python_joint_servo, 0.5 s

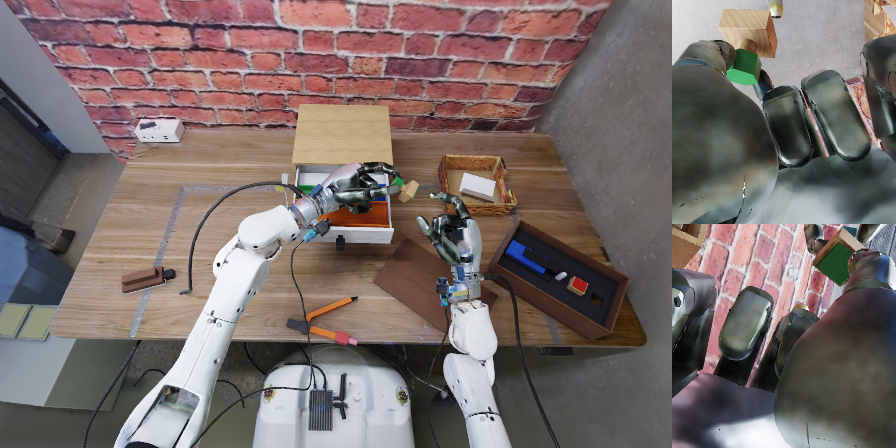R joints -66 -7 -1 -84 19 44 10, 522 -179 282, 34 69 63, -88 48 -6, 49, tips 39 -132 243, 40 -192 243, 32 -140 150, 53 -143 143, 67 -149 120. L joints 42 10 20 -99 -17 21 -28, 556 -115 323, -18 -95 24, 90 -26 -36, 20, tips -5 151 236, -5 181 234, 4 149 142, 22 154 133, 41 162 118. Camera 148 3 833, 52 0 -85, 1 -100 0
right.servo_j([-1.159, -0.126, -0.019, -1.467, 0.330, 0.760, 0.180])
right.gripper.move(0.049)
right.move_thumb(0.039, -0.132, 0.243)
right.move_index(0.040, -0.192, 0.243)
right.move_middle(0.032, -0.140, 0.150)
right.move_ring(0.053, -0.143, 0.143)
right.move_little(0.067, -0.149, 0.120)
left.servo_j([0.732, 0.173, 0.349, -1.723, -0.302, 0.360, -0.493])
left.gripper.move(0.020)
left.move_thumb(-0.005, 0.151, 0.236)
left.move_index(-0.005, 0.181, 0.234)
left.move_middle(0.004, 0.149, 0.142)
left.move_ring(0.022, 0.154, 0.133)
left.move_little(0.041, 0.162, 0.118)

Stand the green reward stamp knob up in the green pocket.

right.servo_j([-1.422, -0.477, 0.267, -1.723, 0.222, 0.449, 0.180])
right.gripper.move(0.052)
left.servo_j([0.793, 0.318, 0.353, -1.766, -0.001, 0.073, -0.350])
left.gripper.move(0.000)
